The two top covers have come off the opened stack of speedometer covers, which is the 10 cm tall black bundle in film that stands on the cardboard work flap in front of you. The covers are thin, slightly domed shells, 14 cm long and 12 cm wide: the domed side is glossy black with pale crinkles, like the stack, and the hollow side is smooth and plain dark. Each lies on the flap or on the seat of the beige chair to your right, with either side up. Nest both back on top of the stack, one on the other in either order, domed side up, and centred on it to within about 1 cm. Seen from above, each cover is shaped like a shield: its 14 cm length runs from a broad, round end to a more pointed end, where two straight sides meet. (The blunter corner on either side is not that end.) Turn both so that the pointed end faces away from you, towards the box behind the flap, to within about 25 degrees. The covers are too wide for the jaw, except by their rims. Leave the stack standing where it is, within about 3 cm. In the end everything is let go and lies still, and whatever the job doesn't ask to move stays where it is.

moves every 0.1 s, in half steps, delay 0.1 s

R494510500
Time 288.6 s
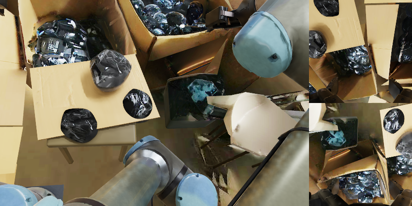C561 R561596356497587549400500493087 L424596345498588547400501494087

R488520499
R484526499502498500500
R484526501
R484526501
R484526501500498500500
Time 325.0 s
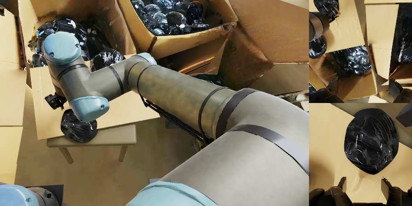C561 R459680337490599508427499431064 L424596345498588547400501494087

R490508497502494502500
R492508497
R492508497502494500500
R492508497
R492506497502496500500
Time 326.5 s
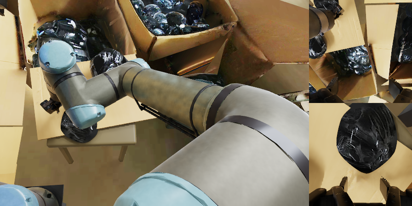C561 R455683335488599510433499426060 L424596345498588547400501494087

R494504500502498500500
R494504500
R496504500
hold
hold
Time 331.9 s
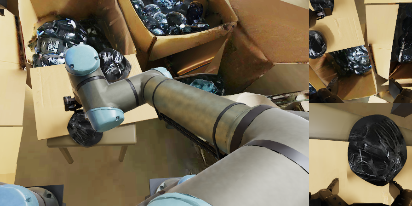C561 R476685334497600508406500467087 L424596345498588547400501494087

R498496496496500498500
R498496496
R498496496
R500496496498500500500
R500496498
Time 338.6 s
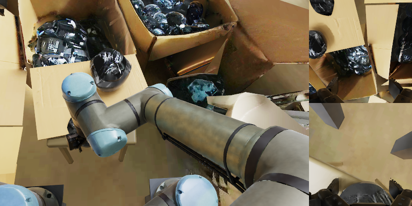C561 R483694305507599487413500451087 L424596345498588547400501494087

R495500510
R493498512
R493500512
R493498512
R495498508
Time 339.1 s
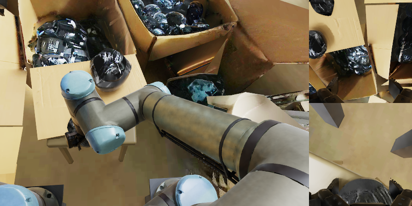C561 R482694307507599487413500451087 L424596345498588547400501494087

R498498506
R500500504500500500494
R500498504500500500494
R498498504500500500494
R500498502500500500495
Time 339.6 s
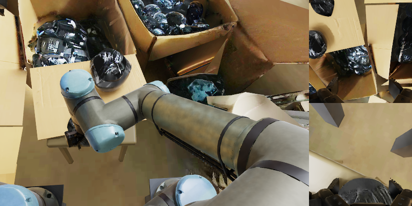C561 R481694307507599487413500451086 L424596345498588547400501494087

R500500502500500500495
R500500500500500500495
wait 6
R500496500
R500492500
R500480500
R500474502
R498468502
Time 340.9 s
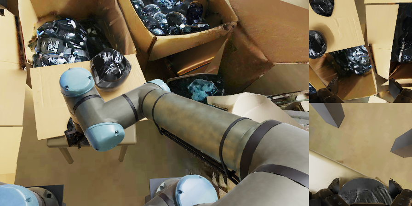C561 R482691307507599487413500451086 L424596345498588547400501494087

R498468502
R500478502
R500490502
hold
hold
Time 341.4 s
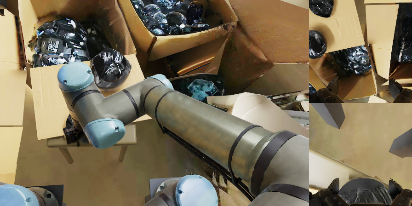C561 R481687308507599487413500451086 L424596345498588547400501494087

R501492508
R503482516500504500490
R505476520
R505474520502506500490
R505476520
R504474522500504502490
R504474522500504502490
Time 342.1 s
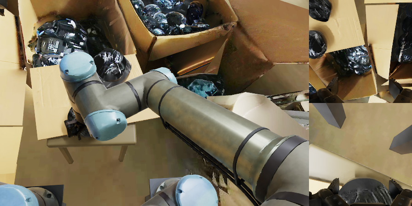C561 R483682312507599487412500453086 L424596345498588547400501494087

R505474520500506500490
R503476520
R505476520500504500490
R505474520500504502490
R505474520500506500490
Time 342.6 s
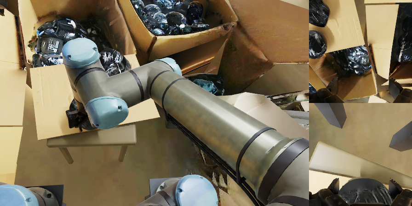C561 R484676317506599487410500457086 L424596345498588547400501494087

R503474520
R505476520500504500490
R505476520500504500490
R505474520
R505474520502504500490
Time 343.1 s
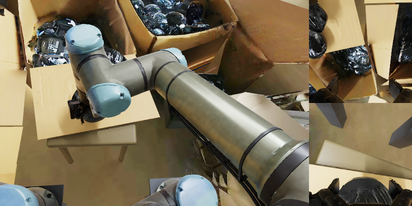C561 R484671321506599486409500460086 L424596345498588547400501494087

R506476522500506500490
R504478524500506500490
R504480524500506500490
R504486524
R506486526500506502490
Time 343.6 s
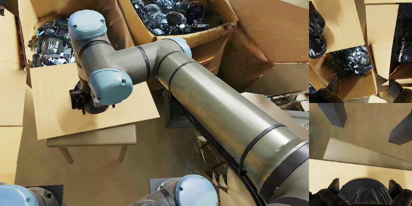C561 R485666326505599487407500463086 L424596345498588547400501494087

R506488528500506500490
R506490530500508500490
R506492530500506500490
R508490531500506500490
R508490529500506500490
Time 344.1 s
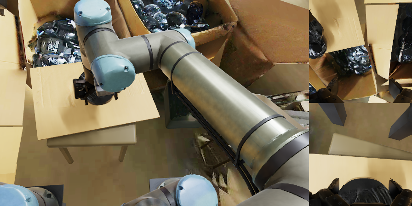C561 R487664332505599486405500467086 L424596345498588547400501494087

R506492530500508500490
R508494531500508500490
R506496530500508500490
R506498530500508500490
R506500530500508500490
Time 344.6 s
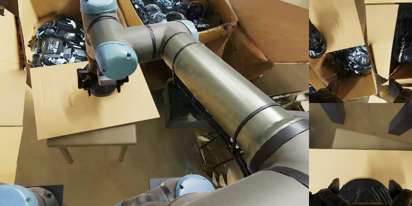C561 R488662339504599486404500473086 L424596345498588547400501494087

R508502531500508502490
R508502531500508502490
R506502532500508500490
R506502532502508500490
R506502532502508500490
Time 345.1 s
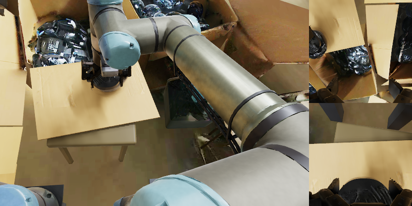C561 R490663347503599486402500479086 L424596345498588547400501494087

R508502531500508500490
R503502520
R505502518500504500490
R503502516
R505502520500504500490
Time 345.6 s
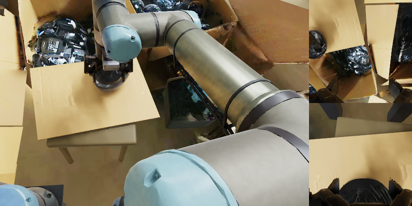C561 R491663351502599486401500483086 L424596345498588547400501494087

R503506518
R505506516500504500490
R503508514
R503506512
R501508510
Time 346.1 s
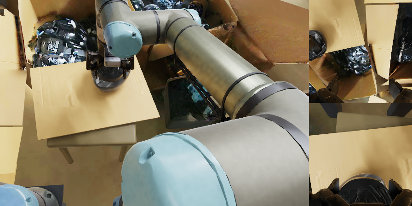C561 R492665355502599486401500485086 L424596345498588547400501494087

R503506510
R501506510
R501506508
R502506506
R502504506
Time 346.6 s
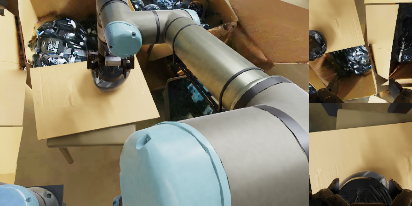C561 R492666357502599486401500485086 L424596345498588547400501494087

R502506504
R502506502
R502504504
R502506502
R502506502
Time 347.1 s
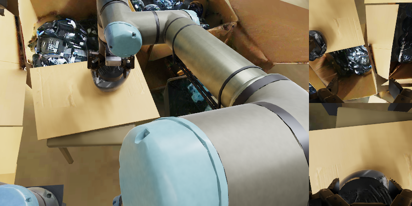C561 R492667357502599486401500485086 L424596345498588547400501494087

R502506502
R502506502
R502506500
R502506500
R502506500
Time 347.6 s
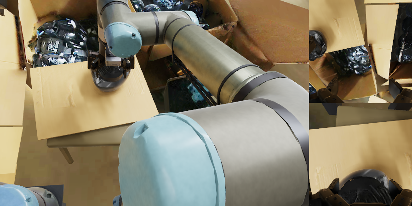C561 R492668358502599486401500485086 L424596345498588547400501494087

R502508500
R502508500
R502506500
hold
hold
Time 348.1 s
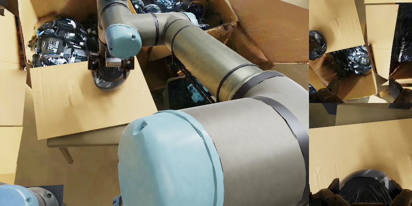C561 R492669358502599486401500485086 L424596345498588547400501494087

hold
hold
R500500500500502500514
hold
hold
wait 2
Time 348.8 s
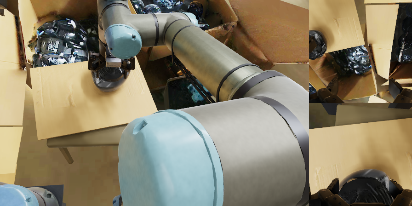C561 R492669358502599486401500486087 L424596345498588547400501494087

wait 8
R501498492
R503496486
R503494480
R501492480
R501488480
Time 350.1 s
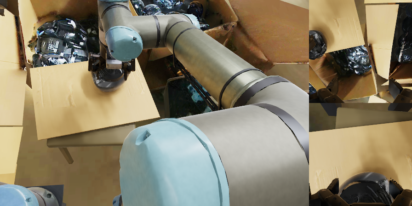C561 R493668355502599486401500486087 L424596345498588547400501494087

R501484482
R501480482
R501478482
R501478480
R501478482
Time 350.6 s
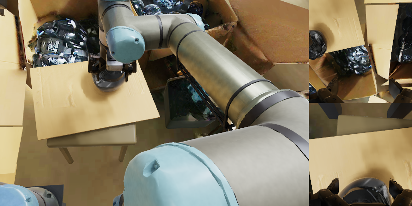C561 R493664352502599486401500486087 L424596345498588547400501494087

R501478482
R501478482
R499476482
R499478482
R499486490
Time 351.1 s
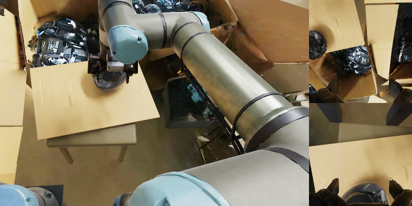C561 R494659347502599486401500486087 L424596345498588547400501494087

R500492496
hold
hold
hold
hold
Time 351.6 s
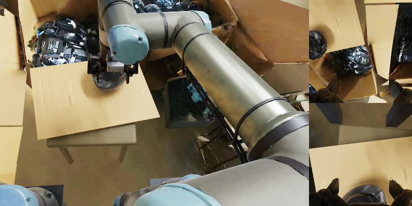C561 R494658347502599486401500486087 L424596345498588547400501494087

hold
hold
hold
hold
hold
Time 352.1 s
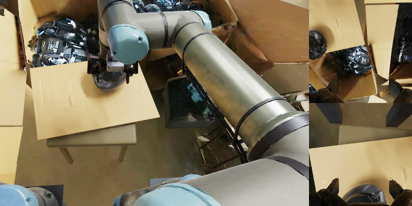C561 R494658347502599486401500486087 L424596345498588547400501494087

hold
hold
hold
hold
hold
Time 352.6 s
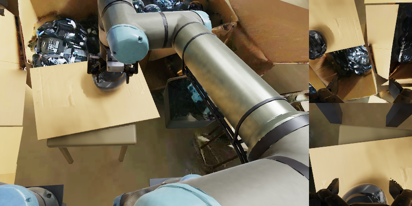C561 R494658347502599486401500486087 L424596345498588547400501494087

done
